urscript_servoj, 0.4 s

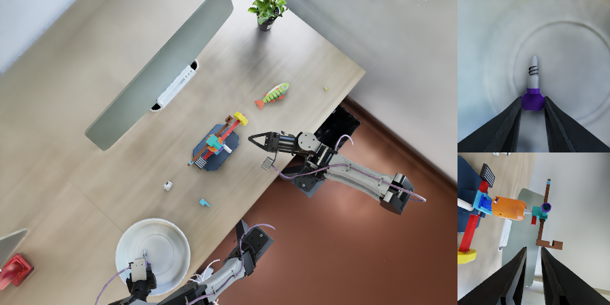R joints 10 38 12 21 -21 -102, 274 -109 234, 85 52 -8, -2 20 98, 20. L joints 60 129 90 -54 26 102, 265 537 21, 37 -25 -90, -64 -76 -5, 31. Camera 240 50 1176, 7 -7 -100, -75 -66 0
servoj([0.1772, 0.6706, 0.2086, 0.3727, -0.3646, -1.7810]) # right
rq_move(197) # right
servoj([1.0542, 2.2457, 1.5792, -0.9420, 0.4615, 1.7793]) # left
rq_move(166) # left

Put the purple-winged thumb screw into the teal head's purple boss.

servoj([1.0443, 2.1769, 1.6195, -1.0472, 0.4560, 1.7601]) # left
rq_move(255) # left
